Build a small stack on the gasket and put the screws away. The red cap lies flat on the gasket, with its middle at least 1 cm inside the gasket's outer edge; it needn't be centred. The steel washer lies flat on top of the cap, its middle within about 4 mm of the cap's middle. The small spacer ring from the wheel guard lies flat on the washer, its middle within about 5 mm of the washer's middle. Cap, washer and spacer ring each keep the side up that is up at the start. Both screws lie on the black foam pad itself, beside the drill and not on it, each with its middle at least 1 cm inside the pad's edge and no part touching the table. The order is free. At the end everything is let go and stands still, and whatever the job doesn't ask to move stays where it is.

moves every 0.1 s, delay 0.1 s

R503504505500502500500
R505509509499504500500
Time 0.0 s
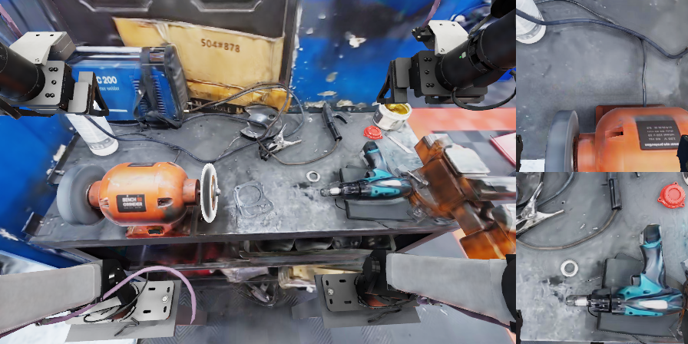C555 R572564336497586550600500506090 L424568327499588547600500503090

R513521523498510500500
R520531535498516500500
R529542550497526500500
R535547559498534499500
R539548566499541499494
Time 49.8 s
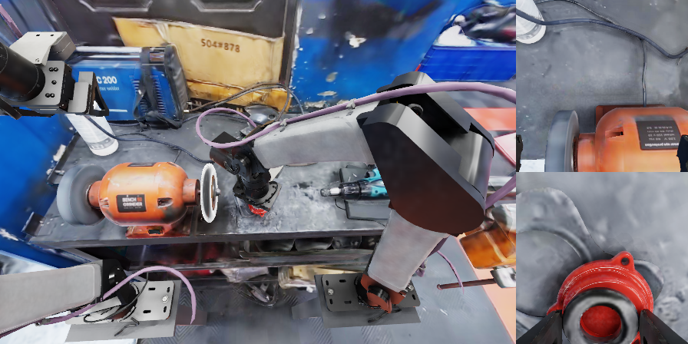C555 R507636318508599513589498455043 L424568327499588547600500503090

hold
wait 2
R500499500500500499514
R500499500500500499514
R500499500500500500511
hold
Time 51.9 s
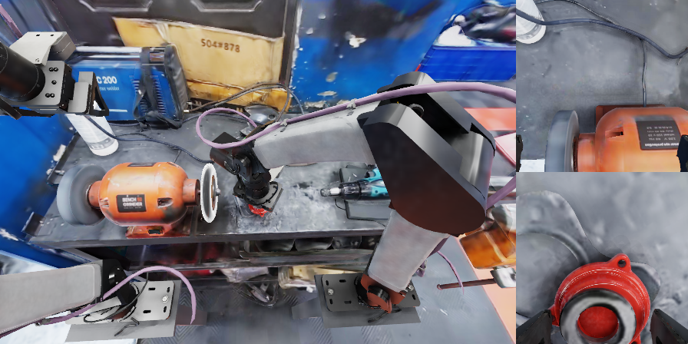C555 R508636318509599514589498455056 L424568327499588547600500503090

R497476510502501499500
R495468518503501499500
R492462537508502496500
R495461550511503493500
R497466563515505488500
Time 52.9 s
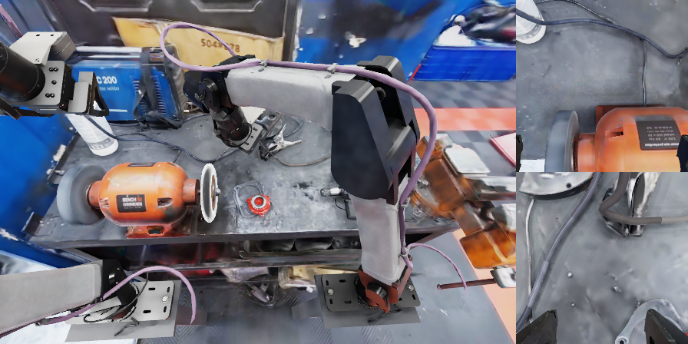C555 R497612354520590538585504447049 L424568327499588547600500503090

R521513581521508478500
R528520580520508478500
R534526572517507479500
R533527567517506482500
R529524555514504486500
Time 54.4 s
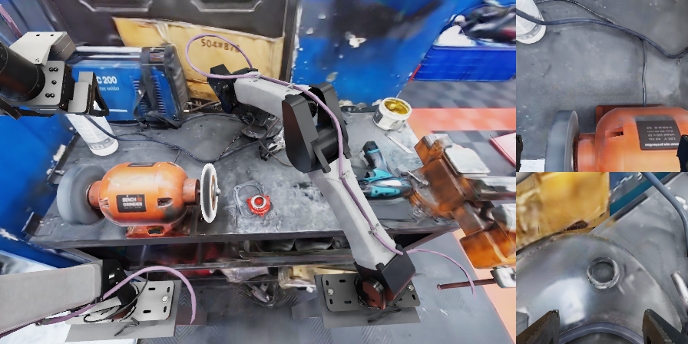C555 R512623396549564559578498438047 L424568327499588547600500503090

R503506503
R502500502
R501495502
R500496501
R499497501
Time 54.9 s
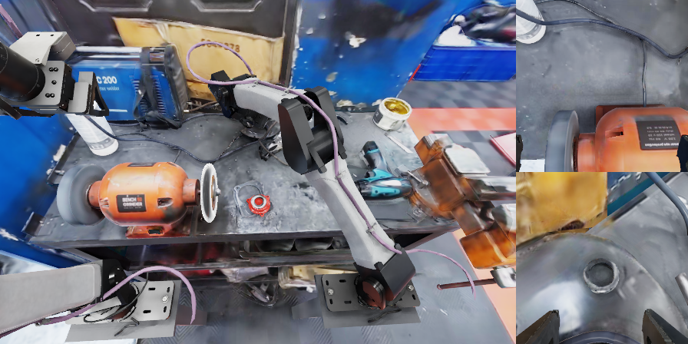C555 R513626397551562559577496437047 L424568327499588547600500503090

R499498500
hold
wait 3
R504506503
R508511507
R513518513
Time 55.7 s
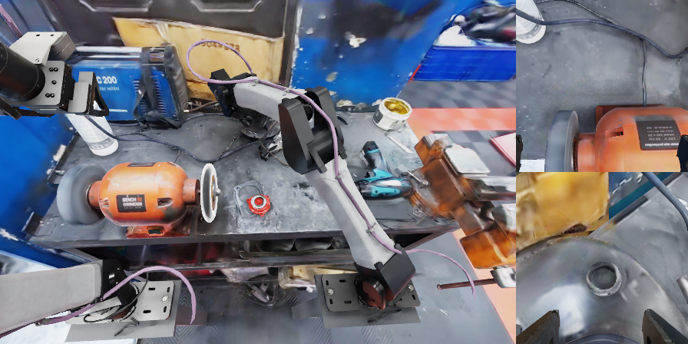C555 R513625398551562560577498436047 L424568327499588547600500503090

R516526517
R514530515497498499500
R510531512497497499500
R505528508496496499500
R501524507497496500500
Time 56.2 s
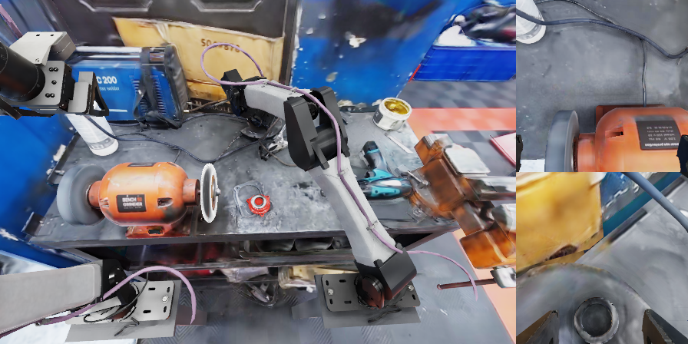C555 R520630404553561559575499434047 L424568327499588547600500503090

R498519504497497500500
R497517502497497500500
R497514500497497501500
R496510501497497501500
R496509500498497501500
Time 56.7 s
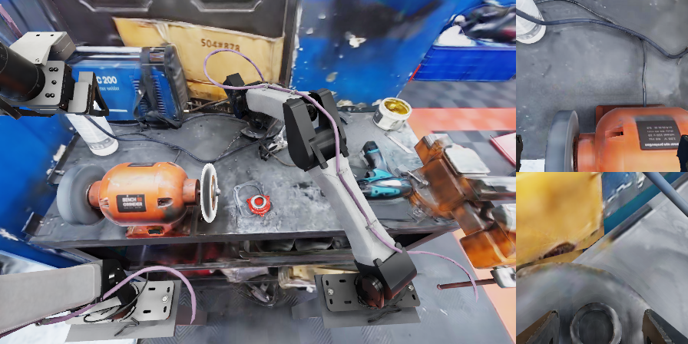C555 R521633406553560560576498435047 L424568327499588547600500503090

R497509500497498501500
R497509500498498501500
R498508499
R499505499
R500503499
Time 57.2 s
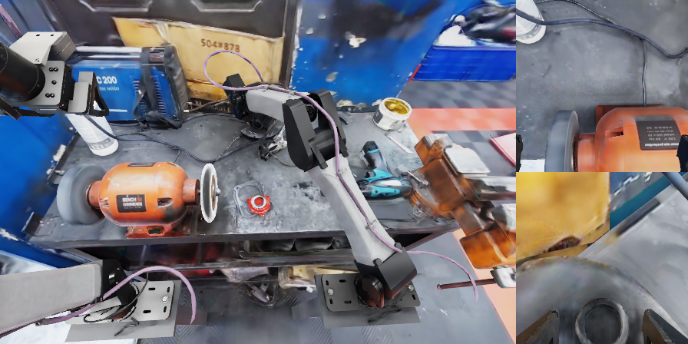C555 R520634406551562560577498437047 L424568327499588547600500503090

R501503499
R501501499
hold
hold
R501500500500500500476
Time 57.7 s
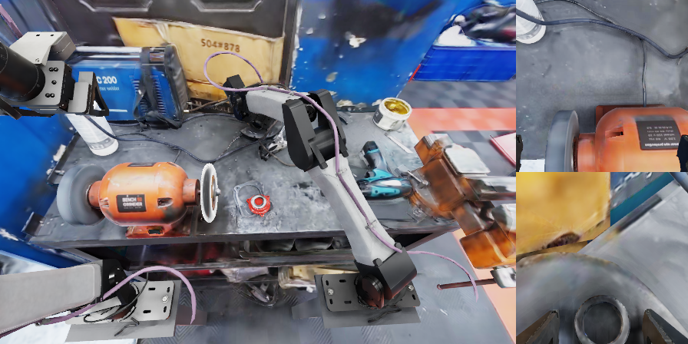C555 R520635406551562560578497437047 L424568327499588547600500503090

R501499500500500500476
R500499500500500500487
R500499500500500500492
R500499500500500500492
R500499500500500500492
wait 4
R500492499
R499485499
R497469497500499500490
R495453495500497500490
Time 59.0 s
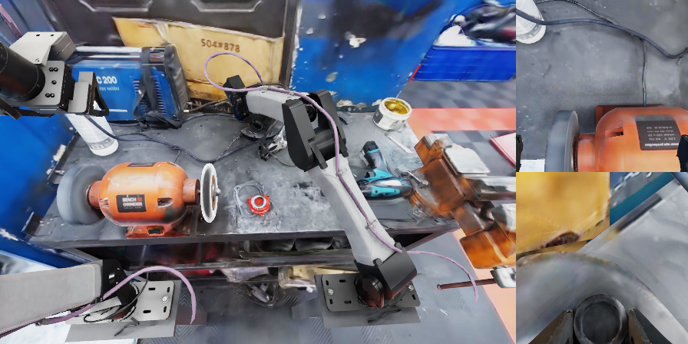C555 R520635405551562559578497437031 L424568327499588547600500503090

R482435488502493500490
R469419483505489501490
R454418467507482501490
R443428450508477501490
R453450434508471501490
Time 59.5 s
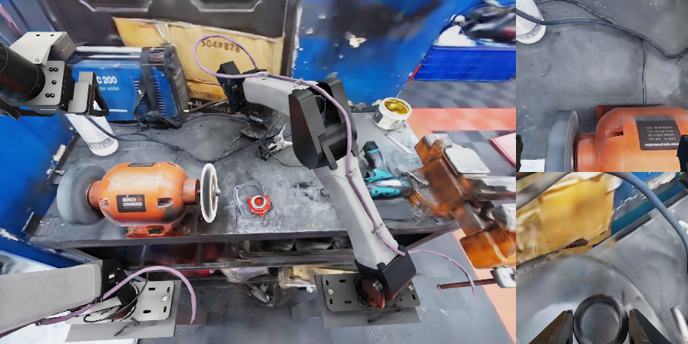C555 R514620398546562563584493446031 L424568327499588547600500503090

R466462430509469503490
R485471430509466506490
R492469436510464509490
R494473438509461511490
R493478438508458512490
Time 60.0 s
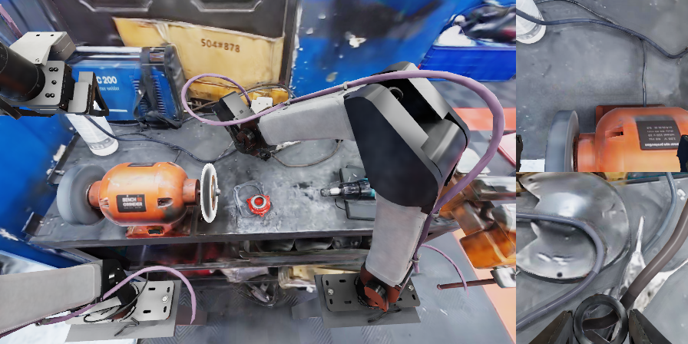C555 R512617363520564574598488484031 L424568327499588547600500503090

R489487436505455511490
R487494434504453510490
R484498438503455509490
R482501442503456509490
R479501452504463508490
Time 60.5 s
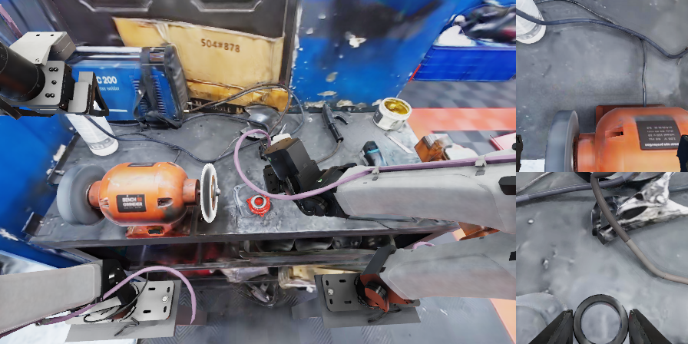C555 R518622334480567571594494533031 L424568327499588547600500503090

R479501459505468508490
R477497471505478508490
R476494480505484508490
R476490489506490508490
R479489494506494508490
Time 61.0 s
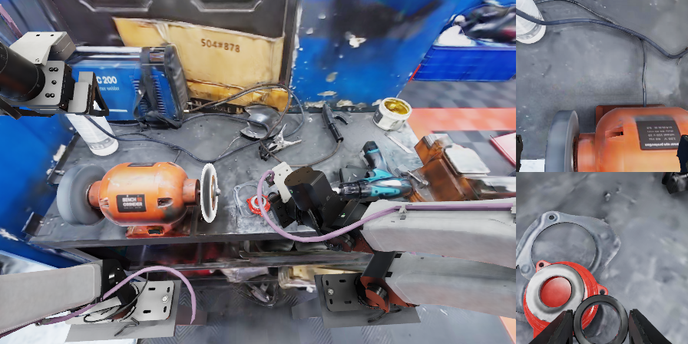C555 R516629319459568560581496559031 L424568327499588547600500503090

R483490498505497507490
R487489501504499507490
R490487504504500507490
R491486504504500506490
R492487503504500506490
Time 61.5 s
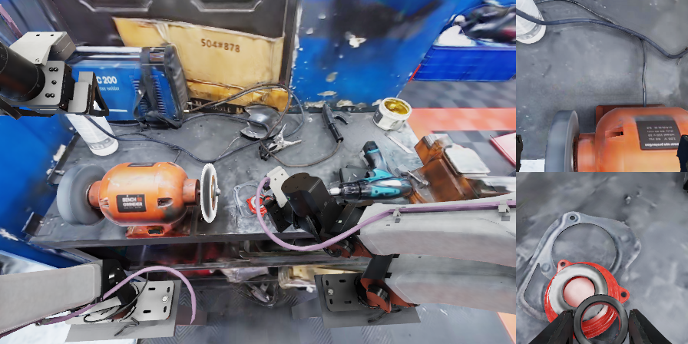C555 R513629317455567559578497562031 L424568327499588547600500503090

R492488503504500506490
R492489502503500505490
R494491502503500504490
R497493502502500503490
R498495502
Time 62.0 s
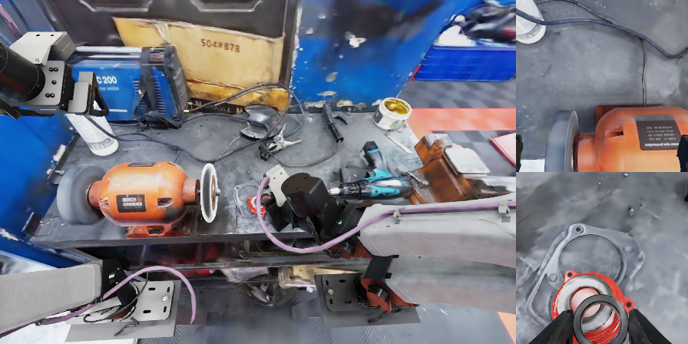C555 R511627317453564561578498563031 L424568327499588547600500503090

R500498501
hold
R501502499
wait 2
R497504501
R494508502
R490512503
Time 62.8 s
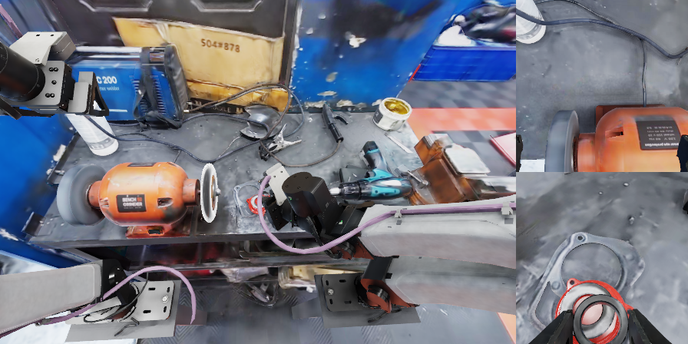C555 R510627318452562562578499562031 L424568327499588547600500503090

R487514503
R487509504
R488504505502500502490
R490500505502501503490
R491500504502501503490
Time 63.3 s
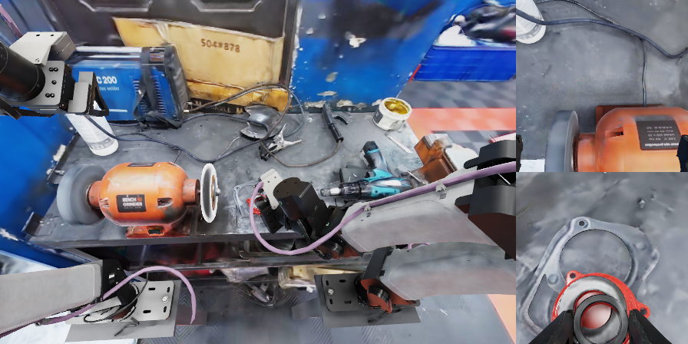C555 R508633318453564560578498563031 L424568327499588547600500503090

R493500503
R495499502
R496499501
R497500501
R497501500
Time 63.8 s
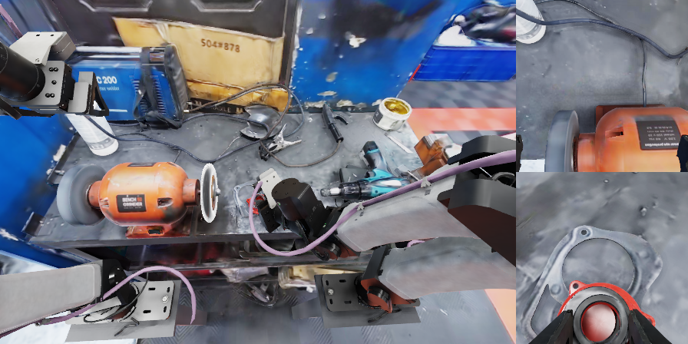C555 R507633319452562562579499562031 L424568327499588547600500503090

R498501500
R498501500
hold
R498500501
R498499501
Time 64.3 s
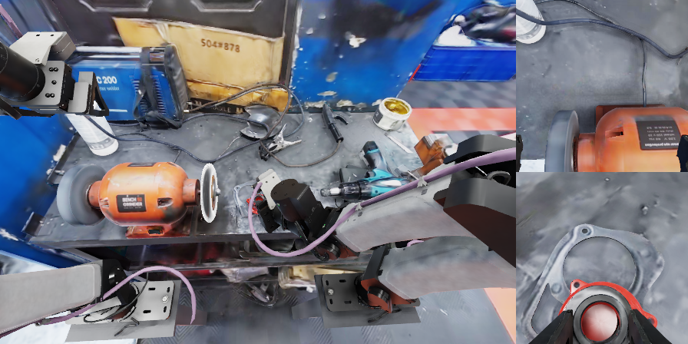C555 R507633319452563562579499562031 L424568327499588547600500503090

hold
hold
hold
hold
hold
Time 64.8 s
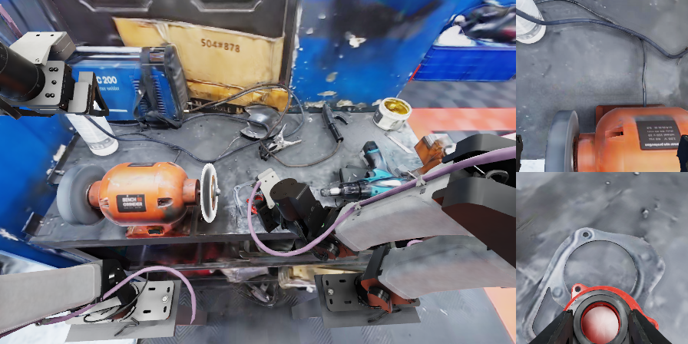C555 R506633319452562562579499562031 L424568327499588547600500503090

hold
R501501500500499499518
R501501500500499499518
R501501500500499499513
hold
hold
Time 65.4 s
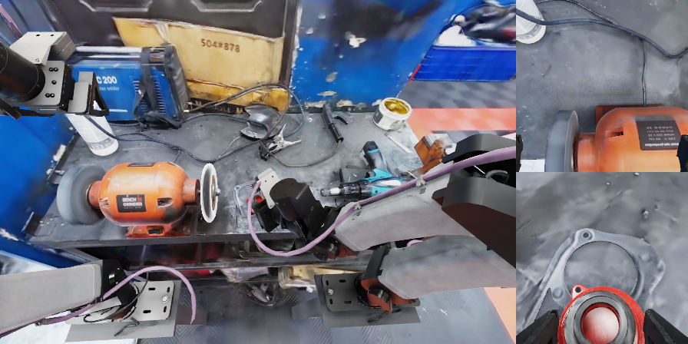C555 R506633319452562562579499562048 L424568327499588547600500503090

hold
R500494499
R500487499
R503474495
R507466491
R516467482
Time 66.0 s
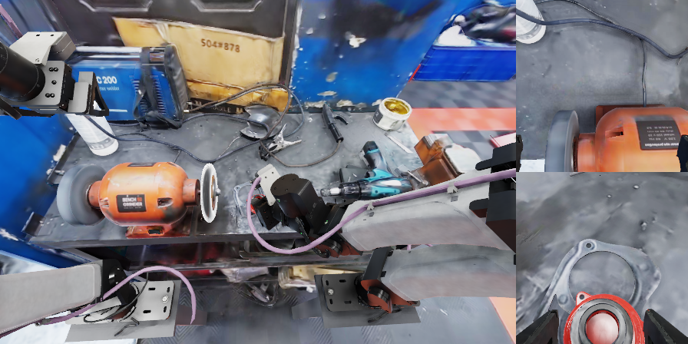C555 R506626319451560563578499562048 L424568327499588547600500503090

R523473474497500496500
R523487475495501494500
R522498481495502493500
R517508489495503492500
R512510494496503494500
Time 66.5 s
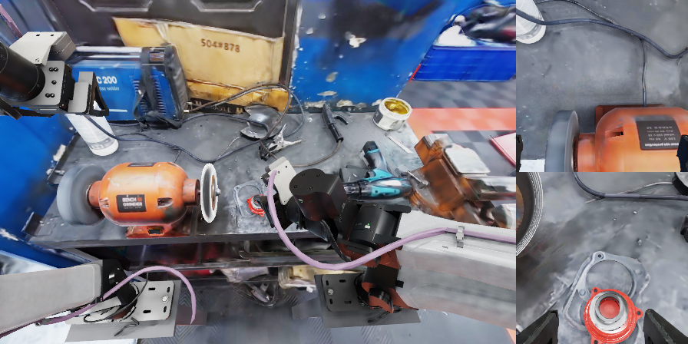C555 R510614312448559562577500564048 L424568327499588547600500503090

R507505498497503497500
R504500500499503499500
R502498501
R501497501
R500497501
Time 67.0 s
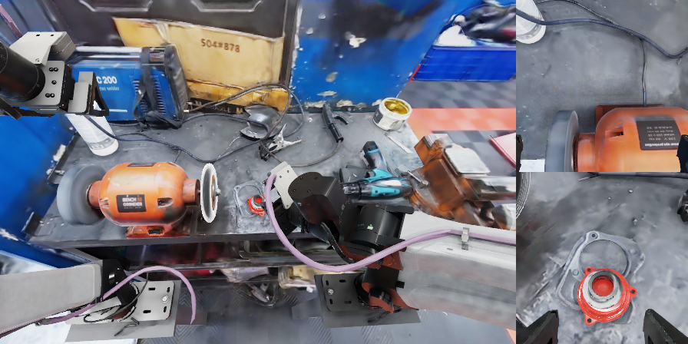C555 R512616311452563561577498563048 L424568327499588547600500503090

R500497501
R500498501
hold
hold
hold
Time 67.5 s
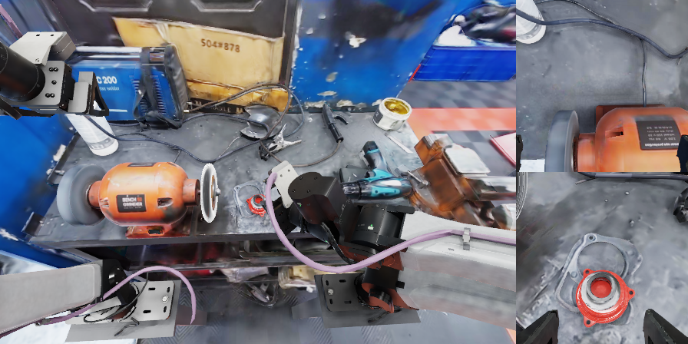C555 R513616311453563562578498562048 L424568327499588547600500503090

hold
hold
hold
hold
hold
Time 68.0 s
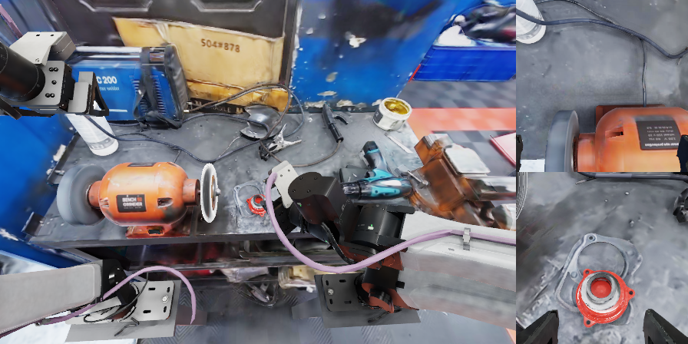C555 R513616311452563562578498562048 L424568327499588547600500503090

hold
hold
hold
hold
hold
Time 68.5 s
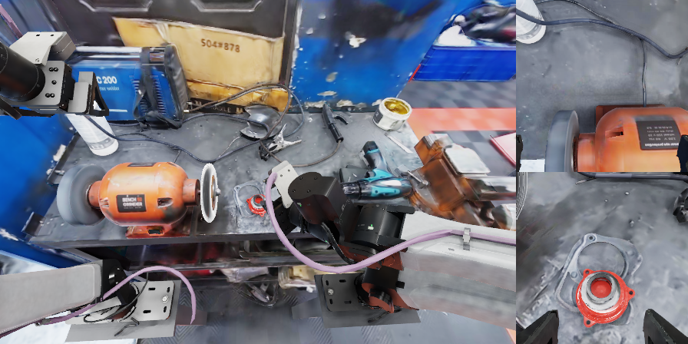C555 R513616311452563562578498562048 L424568327499588547600500503090

done
